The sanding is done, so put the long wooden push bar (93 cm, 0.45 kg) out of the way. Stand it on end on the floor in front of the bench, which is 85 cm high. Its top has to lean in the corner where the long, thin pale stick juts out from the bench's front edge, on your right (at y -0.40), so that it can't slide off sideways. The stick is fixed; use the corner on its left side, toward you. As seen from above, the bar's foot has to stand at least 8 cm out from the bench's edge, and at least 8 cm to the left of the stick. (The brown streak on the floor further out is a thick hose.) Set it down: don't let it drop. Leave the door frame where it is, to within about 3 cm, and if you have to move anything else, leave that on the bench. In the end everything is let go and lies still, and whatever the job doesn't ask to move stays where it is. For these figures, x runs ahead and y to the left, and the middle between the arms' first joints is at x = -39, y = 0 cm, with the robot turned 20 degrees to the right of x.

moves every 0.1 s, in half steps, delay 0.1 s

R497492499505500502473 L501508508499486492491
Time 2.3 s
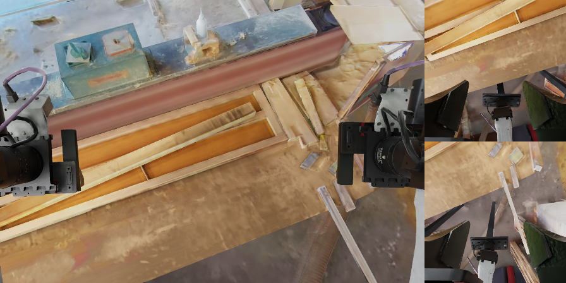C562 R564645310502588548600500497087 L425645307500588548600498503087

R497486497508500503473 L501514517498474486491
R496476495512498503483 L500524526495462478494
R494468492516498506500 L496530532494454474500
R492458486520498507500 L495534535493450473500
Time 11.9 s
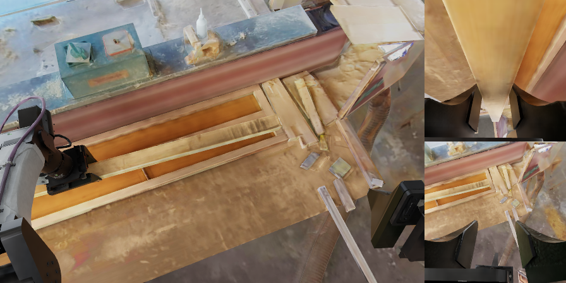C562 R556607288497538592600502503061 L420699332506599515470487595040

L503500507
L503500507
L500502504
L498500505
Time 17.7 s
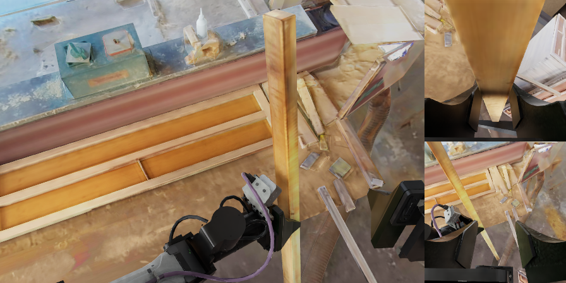C562 R556607288497538592600502503061 L539679298588521544548461422040

L564478497540526481490
L565488494539528484490
L567488494540530481490
L565478501541528478490
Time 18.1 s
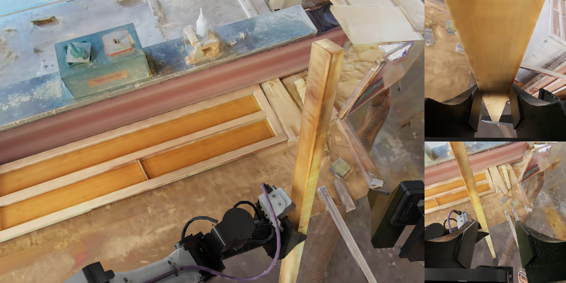C562 R556607288497538592600502503061 L544689293593523529535467412040

L564484503541528478490
L566486502542532476490
L565480505541530474490
L561494507539528475490
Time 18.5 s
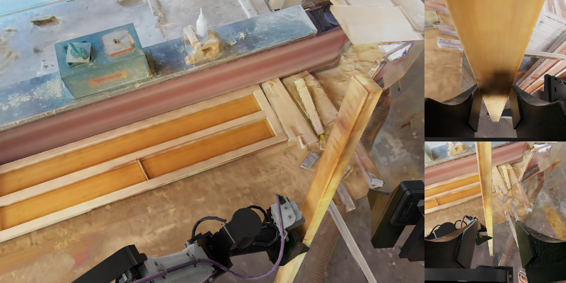C562 R556607288497538592600502503061 L549699290596525514520473406040

L553502508537526476490
L552508511535524474490
L546494515533516475490
L538488519527508476490
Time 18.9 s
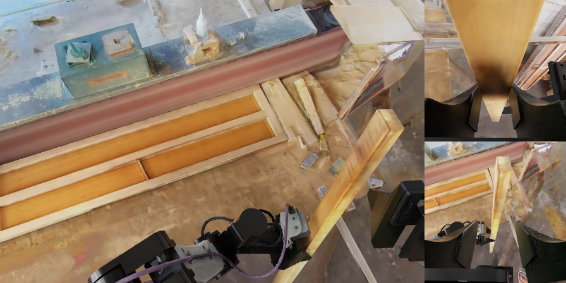C562 R556607288497538592600502503061 L552709287597525501507477403040

L533480523525502476490
L531482528523498477490
L530486529521498478490
L530488529520496481490
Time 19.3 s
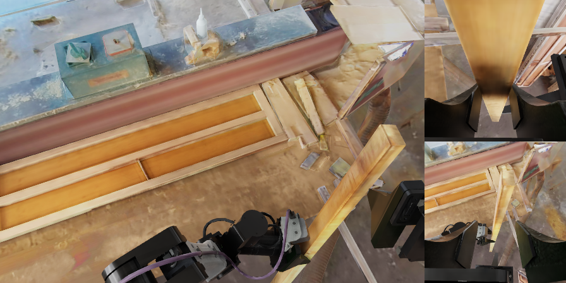C562 R556607288497538592600502503061 L552713286597525499504479402040

L530484529518496481490
L530482529518496481490
L530480529517496480490
L530482529517496480490
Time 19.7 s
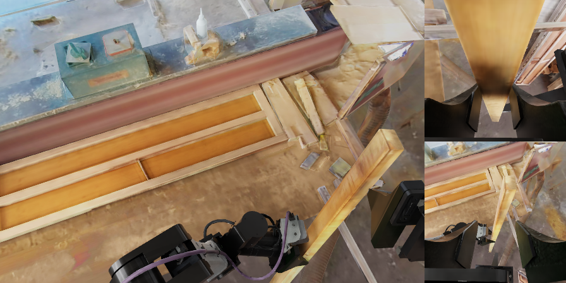C562 R556607288497538592600502503061 L552716286596526498504478403040

L529484527518496481490
L530478529517496480490
L530470529519496479490
L530468531519496479490
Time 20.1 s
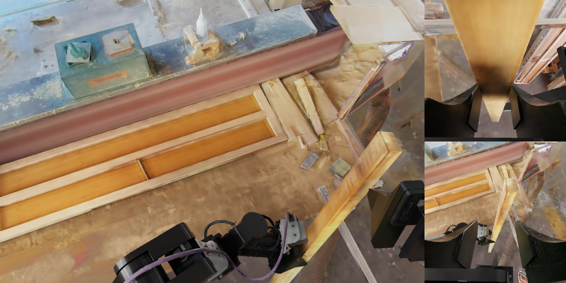C562 R556607288497538592600502503061 L552718285596527498504477403040

L530466529519496479490
L530466529519496479490
L530466529519496479490
L526466526517496480490
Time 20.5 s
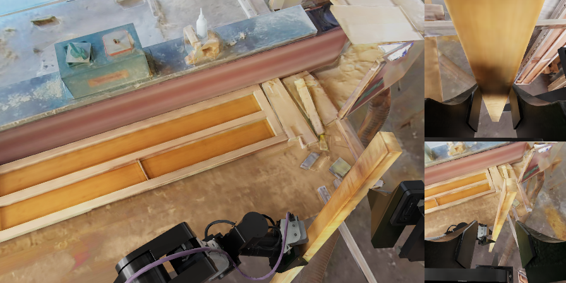C562 R556607288497538592600502503061 L553718286597526498503479402040

L520466522516496482490
L514470518513496486490
L510474513511496489490
L507482510507496491490
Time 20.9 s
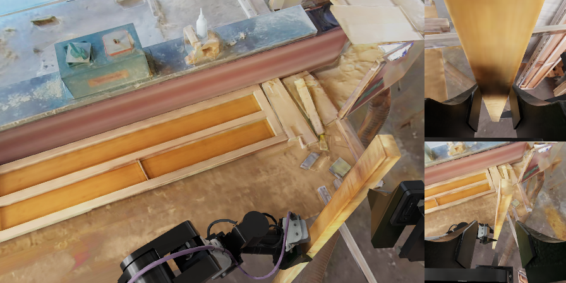C562 R556607288497538592600502503061 L555716288598521499502483401040

L503490507504496494490
L500496504
hold
L497504499
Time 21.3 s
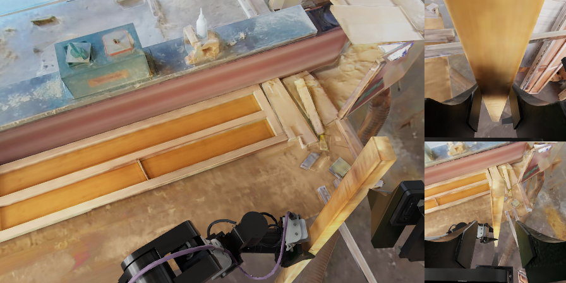C562 R556607288497538592600502503061 L556713289599517501503487401040

L497504499
L497504499
L497506497
L497504497
L497504497
L497504497
L497504497
R508502529506504500500 L498504496
R516504558512510497500 L497504499
R523504571516514496500 L497504499
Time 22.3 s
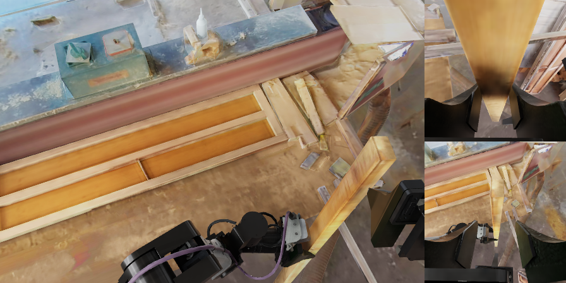C562 R555608290495538592600502505061 L556713289599517501503487401040

R523502575514514496500 L497504499
R522498567512514497500 L498504496
R514500559508510499500 L498504496
R509504553504508500500 L497504499
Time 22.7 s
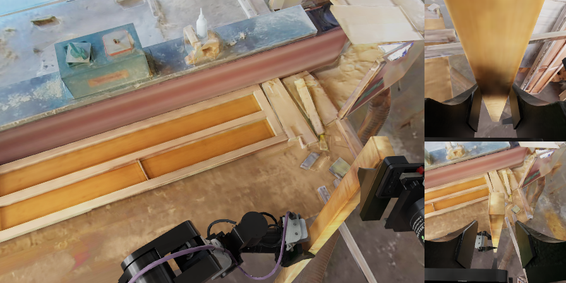C562 R555610298496535593600500504061 L556713289599517501503487401040

R510508550501508502500 L497504499
R510510544501506502500
R507510538
R505510533500504500500
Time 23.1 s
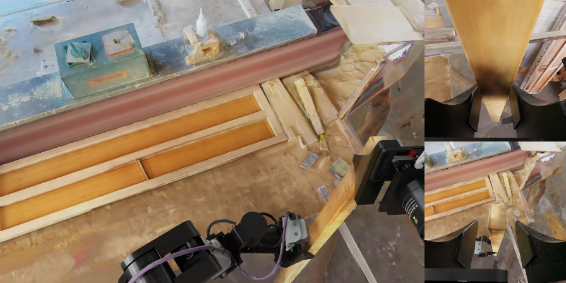C562 R556612303496536593600501504061 L556714289598517501503486401040

R504508531
R506508530498504501500
R506510524
R503510518496504502500
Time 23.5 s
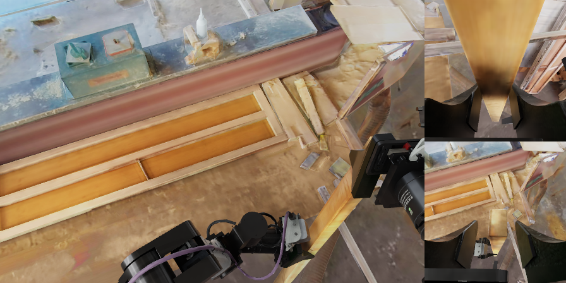C562 R555613306495537593600501505061 L556714289598517501503486401040

R504506514
R505506513
R506502508500504500460
R505502507500504500460
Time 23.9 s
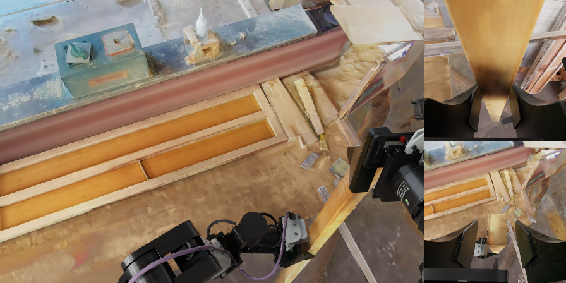C562 R555614307494539592600502506046 L556714289598517501503486401040

R505502507500504500460
R503502507500504500475
R503502507500504500476
R503502507500504500476
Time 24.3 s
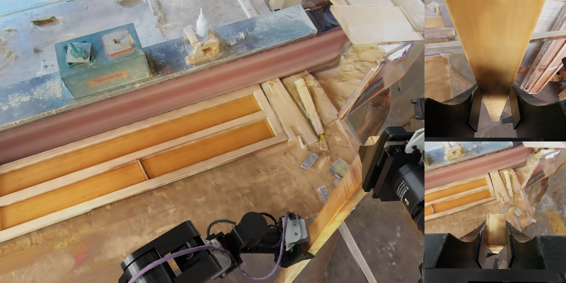C562 R555614307495539592600502504026 L556714289598517501503486401040

R505502507
R504502505
R503500503
hold
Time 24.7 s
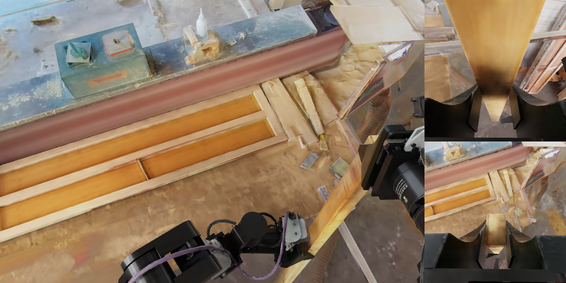C562 R555614308496539592600503503025 L556714289598518501504485401040

hold
L500500500501500502536
L500500500500500500536
L500500500500500500533
R499488498 L497506499
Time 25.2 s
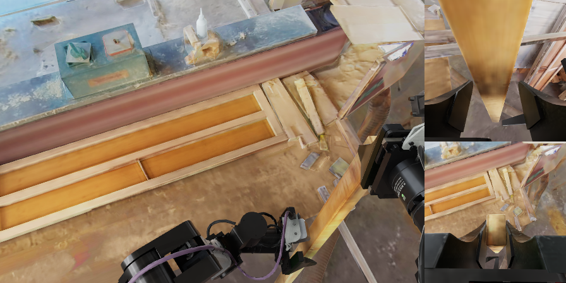C562 R556616309497541591600502502025 L556713289599516501503487401074

R495484493508498499490 L497512499496500506500
R493482494508496499490 L497512499496500506500
R495484493506498500490 L497512497496500506500
R495484493506498500490 L468504492498504505500
R496484495506498500490 L441492488499508503500
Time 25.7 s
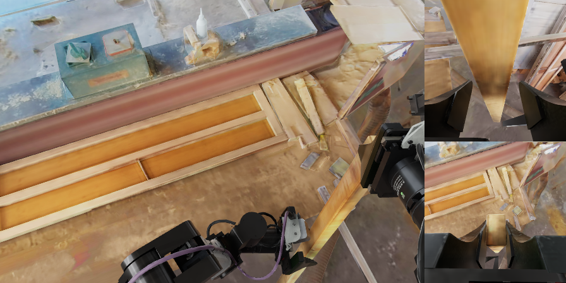C562 R556616309497542591600502502025 L556713289599516501503486401075

R496486495506498500490 L440490486501508502500
R496492500509492501490 L430476493500506500500
R493500503509486501490 L427468492502506499500
R488508507509480501490 L417470487501506502500
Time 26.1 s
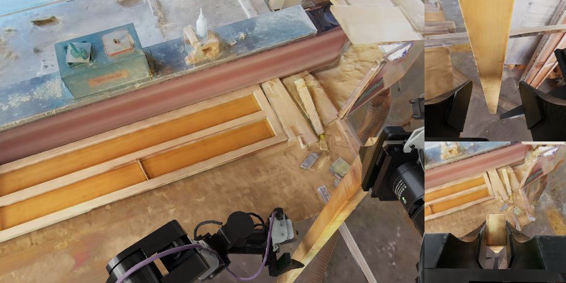C562 R556615307497540592600502503025 L547712288598518500502485401075

R491524508507478501490 L415464488501506502500
R493536509507478501490 L414468486497506503500
R496538506507478501490 L414476482494506507500
R497550503507478501490 L416474481494506507500
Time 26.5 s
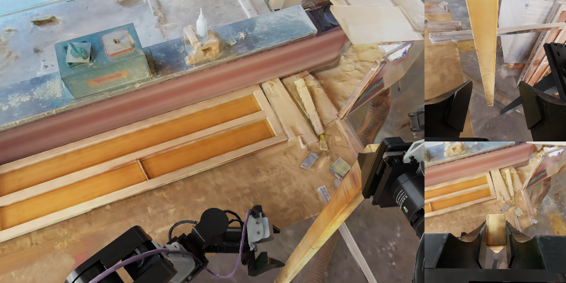C562 R557622307491539592600502509025 L533703287599517500503486401075

R502558504507476501490 L416472481494504507500
R498542505507478501490 L438486481493504505500
R498546505507478501490 L449488487495502504500
R498554505509478501490 L457490492497502503500
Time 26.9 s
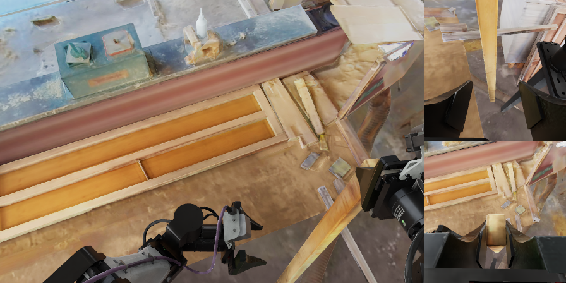C562 R559631306486539591599503514025 L523696287599516501503487401075

R498550505509480501490 L463492494
R499556503507480501490 L474496494
R502560504507480501490 L484510487495502504500
R500556504507482501490 L486520488493502505500
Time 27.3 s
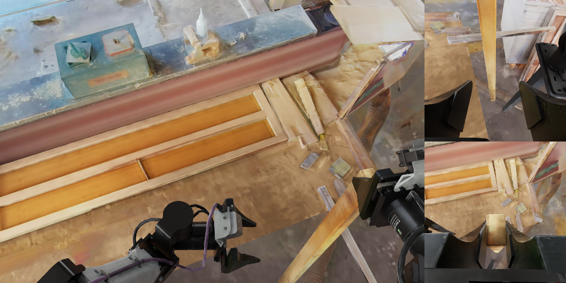C562 R562642305483538591598503518025 L520693288599515502504488401075

R499564503507482501490 L486518488493502505500
R499566503507482501490 L489516489495502504500
R499562503507484501490 L490514491495502504500
R500566504507484501490 L491512493
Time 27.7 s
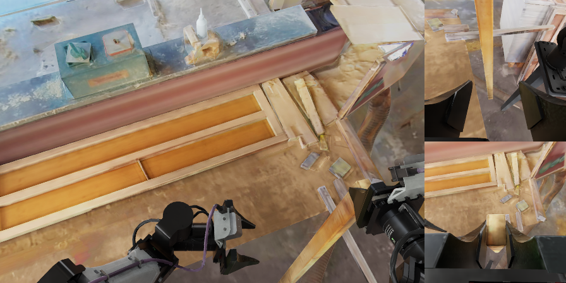C562 R564654305480538591598503520025 L519694287599516501504486401075

R500570504507486501490 L494506496
R500568504507486501490 L497502497
R498570505507488501490
R499570507507488501490
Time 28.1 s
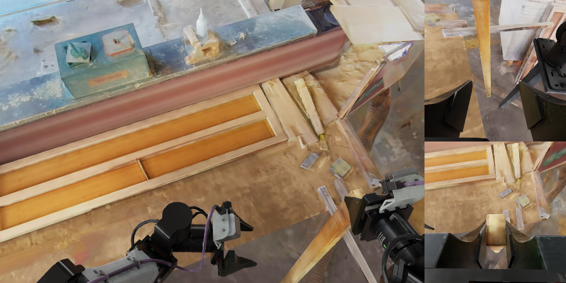C562 R566667305479538590598502522025 L519695286598517501503485401075

R499570507507488501490
R499572507507488501490
R499576509508490503490
R498566510506490504490
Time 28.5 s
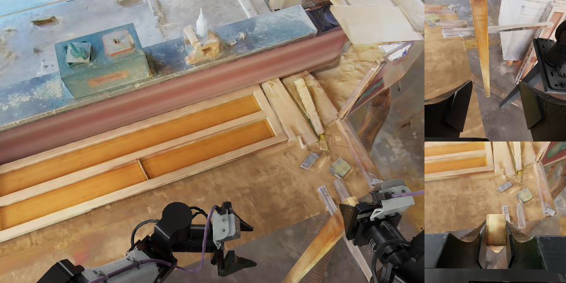C562 R568680306479537590597501523025 L519695286598517501503486401075

R498570510504490505490
R498568510504490505490
R495552509504490505490
R492548506504492505490
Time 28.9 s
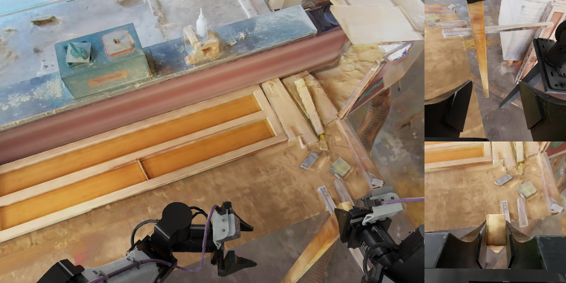C562 R569690307478537590597502523025 L519695286598517501503486401075

R492542506504492505490
R492544506504492505490
R488532503503492507490
R484528498499492509490
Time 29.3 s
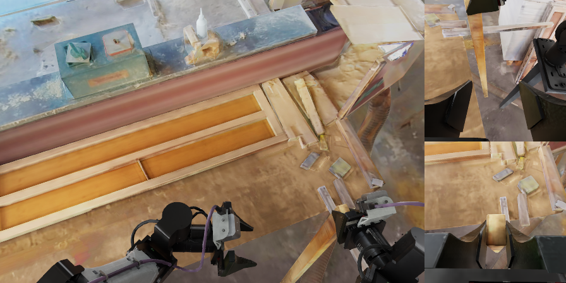C562 R570698308478537590597501523025 L519695286598517501503486401075

R482526493498492512490
R479530491495492513490
R476534489493492514490
R475536487492492517490
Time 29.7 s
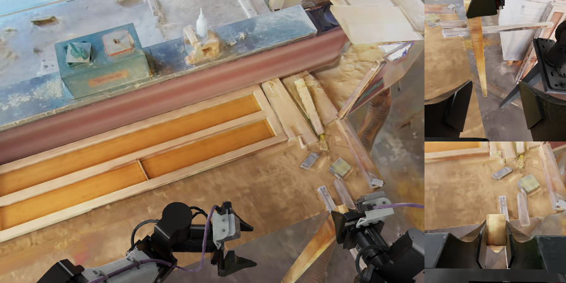C562 R570699308478537591597500523025 L519695286598517501503486401075

R475536487492492517490
R475536487492492517490
R475530487494492516490
R476524489495492513490
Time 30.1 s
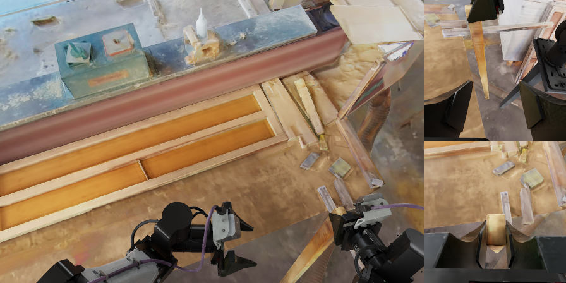C562 R569702307478538590597503523025 L519695286598517501503486401075

R476518489495492513490
R478516490497492512490
R478516490495492513490
R476516490495492513490
